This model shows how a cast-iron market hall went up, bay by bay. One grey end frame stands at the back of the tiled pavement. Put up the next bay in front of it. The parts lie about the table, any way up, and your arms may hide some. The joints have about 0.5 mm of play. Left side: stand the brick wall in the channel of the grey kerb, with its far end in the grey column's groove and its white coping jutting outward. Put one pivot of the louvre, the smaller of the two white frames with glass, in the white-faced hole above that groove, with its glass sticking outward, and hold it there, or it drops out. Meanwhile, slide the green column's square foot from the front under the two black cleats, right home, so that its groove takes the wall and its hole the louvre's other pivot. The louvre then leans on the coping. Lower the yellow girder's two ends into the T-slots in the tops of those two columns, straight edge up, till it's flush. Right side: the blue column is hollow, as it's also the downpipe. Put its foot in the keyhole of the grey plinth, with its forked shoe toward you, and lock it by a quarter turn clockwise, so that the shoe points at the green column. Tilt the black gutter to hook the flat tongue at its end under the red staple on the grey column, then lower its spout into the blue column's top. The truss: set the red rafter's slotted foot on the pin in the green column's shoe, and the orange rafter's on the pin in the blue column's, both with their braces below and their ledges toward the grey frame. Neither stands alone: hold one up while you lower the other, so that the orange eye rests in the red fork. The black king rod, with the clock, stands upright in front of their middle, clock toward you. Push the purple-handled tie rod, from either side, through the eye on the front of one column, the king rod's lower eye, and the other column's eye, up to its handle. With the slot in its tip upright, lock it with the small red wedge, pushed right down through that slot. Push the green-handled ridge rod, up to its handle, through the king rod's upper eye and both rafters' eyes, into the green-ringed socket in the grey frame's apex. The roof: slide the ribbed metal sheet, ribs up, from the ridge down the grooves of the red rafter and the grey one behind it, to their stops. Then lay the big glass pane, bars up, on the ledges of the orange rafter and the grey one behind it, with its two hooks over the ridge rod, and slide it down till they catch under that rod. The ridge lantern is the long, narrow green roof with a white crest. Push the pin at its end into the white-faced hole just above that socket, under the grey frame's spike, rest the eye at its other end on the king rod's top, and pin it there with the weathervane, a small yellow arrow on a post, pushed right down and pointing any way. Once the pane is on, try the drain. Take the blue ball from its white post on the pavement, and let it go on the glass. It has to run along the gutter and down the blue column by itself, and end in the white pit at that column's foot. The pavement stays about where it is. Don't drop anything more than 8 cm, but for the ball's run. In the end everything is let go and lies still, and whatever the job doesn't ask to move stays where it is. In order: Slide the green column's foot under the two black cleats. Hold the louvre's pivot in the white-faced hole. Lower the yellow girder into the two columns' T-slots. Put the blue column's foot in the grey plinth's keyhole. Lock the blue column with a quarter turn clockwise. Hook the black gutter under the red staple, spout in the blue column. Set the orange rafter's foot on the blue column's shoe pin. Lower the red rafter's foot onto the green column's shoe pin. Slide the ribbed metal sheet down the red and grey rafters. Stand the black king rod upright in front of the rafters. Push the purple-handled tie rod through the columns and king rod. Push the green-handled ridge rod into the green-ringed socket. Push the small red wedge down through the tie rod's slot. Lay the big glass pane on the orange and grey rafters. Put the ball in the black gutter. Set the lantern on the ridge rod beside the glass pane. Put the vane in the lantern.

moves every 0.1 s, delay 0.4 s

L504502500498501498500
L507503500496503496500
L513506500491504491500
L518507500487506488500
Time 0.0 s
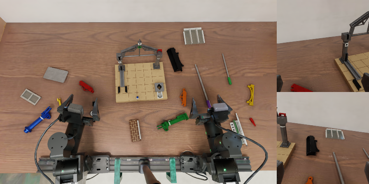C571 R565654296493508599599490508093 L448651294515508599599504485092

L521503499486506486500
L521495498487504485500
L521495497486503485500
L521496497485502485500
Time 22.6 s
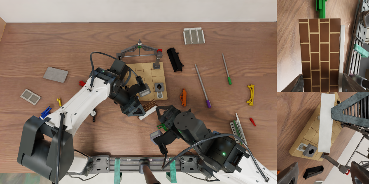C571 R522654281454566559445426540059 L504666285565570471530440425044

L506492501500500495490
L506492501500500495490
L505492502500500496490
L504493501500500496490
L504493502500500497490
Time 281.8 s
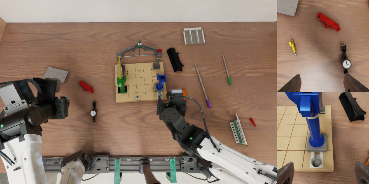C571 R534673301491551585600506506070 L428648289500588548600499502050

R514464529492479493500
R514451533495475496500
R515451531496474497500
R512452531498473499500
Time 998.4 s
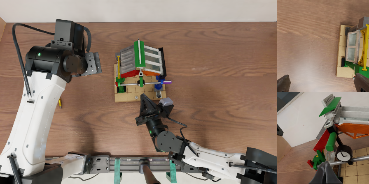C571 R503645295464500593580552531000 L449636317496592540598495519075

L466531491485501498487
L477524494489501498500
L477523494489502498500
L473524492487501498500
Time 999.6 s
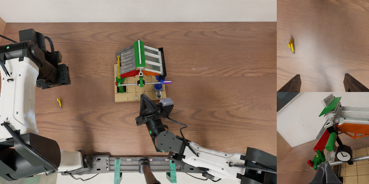C571 R503645295464500593580552531000 L423654308500600508597498523050

L474539491490501499500
L477537491490501499500
L479532491491500500500
L481528492492500500500
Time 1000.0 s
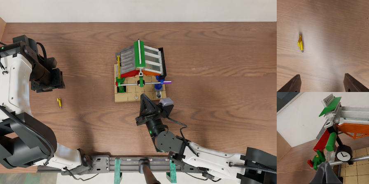C571 R503645295464500593580552531000 L414664307503600498597497525050

L483524493493500500500
L487518494494500500500
L489517494495500500500
L489516494495500501500
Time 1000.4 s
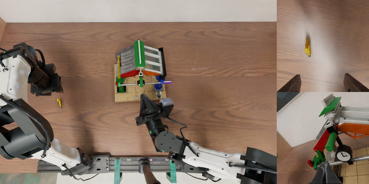C571 R503645295464500593580552531000 L409672305505599491597498525050

L488517494495500501500
L489517493494500500500
L489517493494500500500
L489517493495499500500
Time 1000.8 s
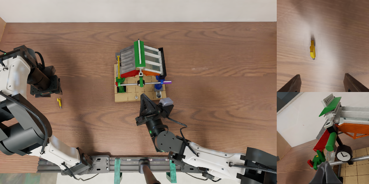C571 R503645295464500593580552531000 L407675305505599489597498525050

L490514494496499500500
L492511494496499500500
L493510495496500500500
L493510495496500500500
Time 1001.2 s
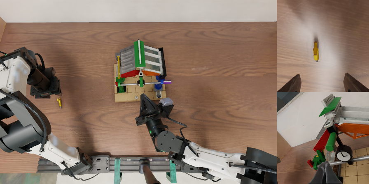C571 R503645295464500593580552531000 L406678304505599487597498525050

L494509495496500500500
L494509495496500500500
L494509496496499501500
L493508496496499501500
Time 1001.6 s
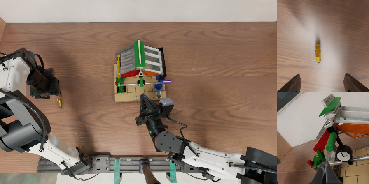C571 R503645295464500593580552531000 L405679304505599486597498525050

L494508496497499500500
L494508496497499500500
L494508496497499500500
L494508496497499500500
L494508496497499500500
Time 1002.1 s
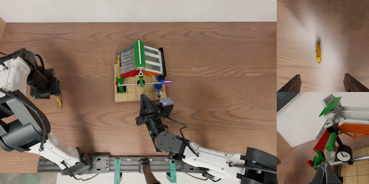C571 R503645295464500593580552531000 L405679304505599486597499525050

L494508496497499500500
L495507497
L497504498
L498502499
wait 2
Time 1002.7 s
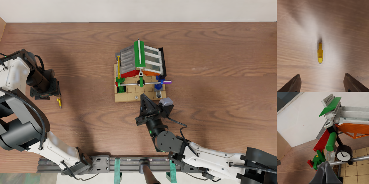C571 R503645295464500593580552531000 L404681303506599484597499526050

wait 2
L500505499
L500510498
L501518496499501500500
L502521495
L502521495
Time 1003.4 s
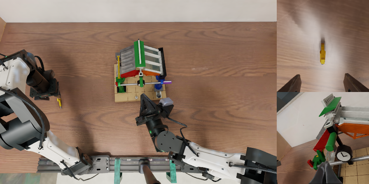C571 R503645295464500593580552531000 L403681303505599484597500526050

L502513496498501499500
L502510497
L501509498
L501510497
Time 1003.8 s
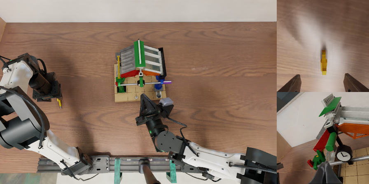C571 R503645295464500593580552531000 L403688302504599484597500525050

L502510497
L501509497
L501506498
L501506498
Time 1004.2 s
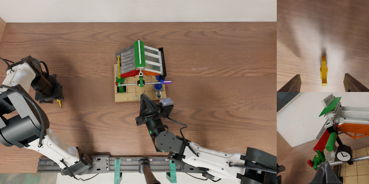C571 R503645295464500593580552531000 L404691302505598483597500524050

L501507498
L501505498
L501503497
hold
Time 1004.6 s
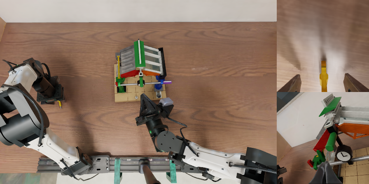C571 R503645295464500593580552531000 L404693301505598483597500524050

hold
hold
hold
hold
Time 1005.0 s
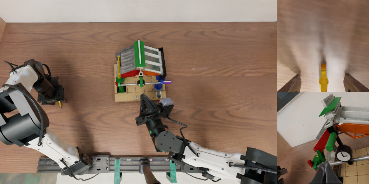C571 R503645295464500593580552531000 L404695301505598482597499524050

hold
L500500500499500500460
L500500500500500500460
L500500501500500500472
L500500501500500500490
L500500501500500500493
L500500501500500500493
L500500501500500500493
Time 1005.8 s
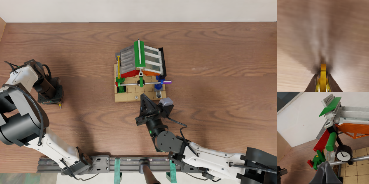C571 R503645295464500593580552531000 L404695300505598482597500524009

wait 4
L500490501
L500481501
L505462504502502500493
L507446510506505500493
L517433515513510498493
L526425519519514496493
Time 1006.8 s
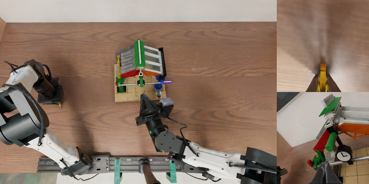C571 R503645295464500593580552531000 L405694299506598480597499524008

L536426519521517493493
L542429518521518491493
L545440517521519489493
L547448517521520488493
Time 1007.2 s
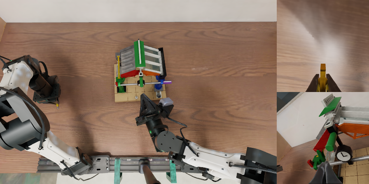C571 R503645295464500593580552531000 L408679298508598480598496518008

L550455515521521487493
L551458514521521487493
L552458513522521486493
L553457511522521486493
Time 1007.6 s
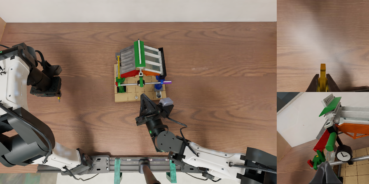C571 R503645295464500593580552531000 L419662302514599493599486499008

L554457510521522485493
L554456509521522485493
L554456509522522485493
L554455507522522485493
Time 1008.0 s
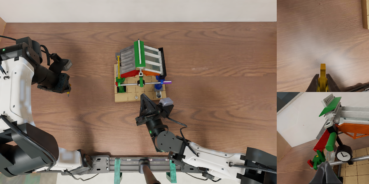C571 R503645295464500593580552531000 L433654305525597505594477476008

L555453506521522485493
L554453506522522485493
L554453504521522484493
L554452503522521484493
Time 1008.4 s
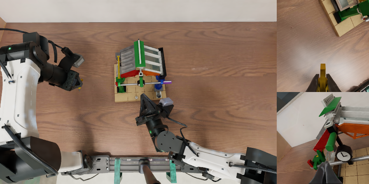C571 R503645295464500593580552531000 L447647307538592512584471454008

L554451504522522483493
L554450502521522483493
L553450501521522483493
L553452501521522483493
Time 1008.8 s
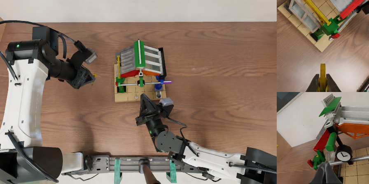C571 R503645295464500593580552531000 L461639310551585515569471433008

L553457500519522483493
L552461499518523483493
L538471497512517487493
L537481497512517487493
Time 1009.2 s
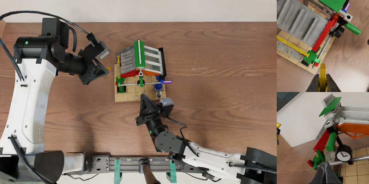C571 R503645295464500593580552531000 L475629312564575518550477416008

L539487498514518486493
L534491495510515488493
L530500490505514489493
L528502492505513490493
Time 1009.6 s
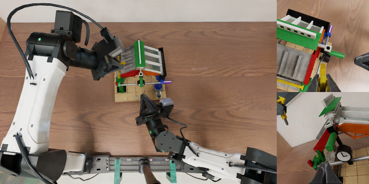C571 R503645295464500593580552531000 L487623314574565516533486406008

L528503491505514490493
L523501490503512492493
L517502490502509493493
L513501490502507494493
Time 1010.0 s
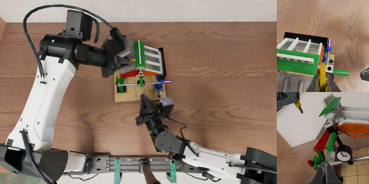C571 R503645295464500593580552531000 L496624316581557514520496402008

L511502489501507494493
L510501489501506494493
L510499490501506494493
L509499489500505495493
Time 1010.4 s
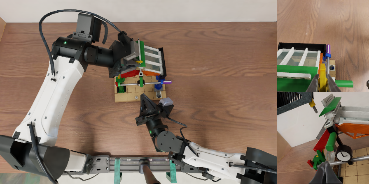C571 R503645295464500593580552531000 L500627317583554510513499401008

L508499489500505495493
L507499489500505495493
L507495489500504495493
L507492490501504495493
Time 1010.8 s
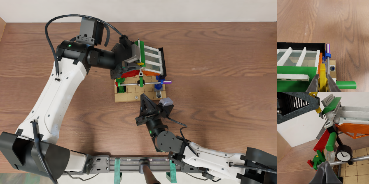C571 R503645295464500593580552531000 L501630317584553509511500401008

L507491490500504495493
L507490489500504495493
L507490489500504495493
L507490489500504496493
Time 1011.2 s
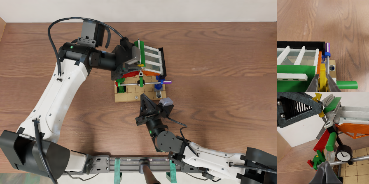C571 R503645295464500593580552531000 L501632316584553509511500401008

L507490490500504496493
L507490490500504496493
L506490490500504495493
L506490490501504495493
L506490490500504496493
L506490490500504496493
L506490490501504496493
L507490491501504495493
L507490491501504495493
L506490491501504495493
L506490490500504496493
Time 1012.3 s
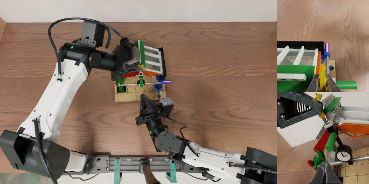C571 R503645295464500593580552531000 L501632316584553508511499401008

L506490490500504496493
L505492493500503497493
L502497499501501499493
L500499501501500500493
hold
L502496498
L503495497
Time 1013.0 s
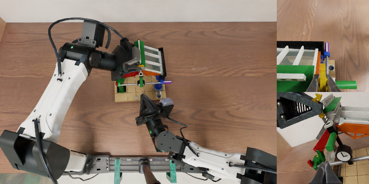C571 R503645295464500593580552531000 L501632316584554508510499401008

L503494497
L503494497501502498493
L503494497501502498493
L503494497501502498493
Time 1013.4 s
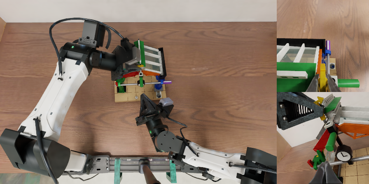C571 R503645295464500593580552531000 L501633317583555509511499401008

L504493497501502497493
L504493497501502497493
L503493497501502498493
L503493497501502498493
L503493497501501498493
L503493497501501497493
L503493497501501497493
L504488495501502497493
L505483494501502496493
L506479493501503495493
L508475492502503494493
L510475491503504492493
L510476489502504491493
L509478490502503492493
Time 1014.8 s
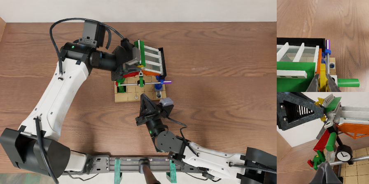C571 R503645295464500593580552531000 L501633316583555508511498401008

L509480487502504492493
L509483485502504492493
L508484485501504493493
L506485485500503494493
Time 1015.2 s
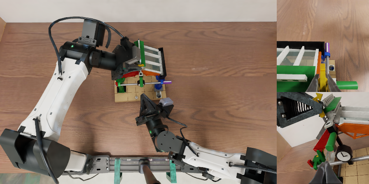C571 R503645295464500593580552531000 L502631317585553508510499401008

L505484486500503495493
L505485486501503495493
L505485487501503495493
L505485487501503495493
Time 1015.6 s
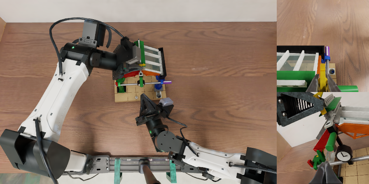C571 R503645295464500593580552531000 L503631316586551508509499400008

L505485487501503495493
L505485487501503496493
L505485487501503496493
L504485487501503496493
L504485488501502496493
L504485488501502496493
L504485488501503496493
L504485488501503496493
L504484488502503495493
L505484489502502495493
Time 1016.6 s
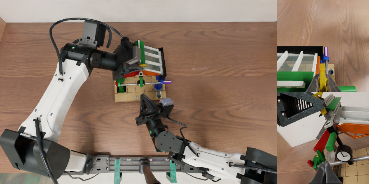C571 R503645295464500593580552531000 L503631316586550507509499400008

L504484489502502495493
L504485488501503496493
L504485487501503496493
L504485488501503496493
L504485488502503496493
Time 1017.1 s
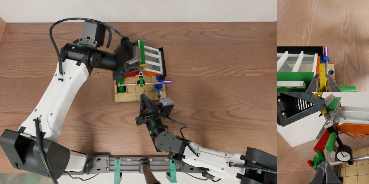C571 R503645295464500593580552531000 L503631316586550508509499400008

L504485488502503496493
L505485487502503496493
L505485486502504495493
L505486485502505495493
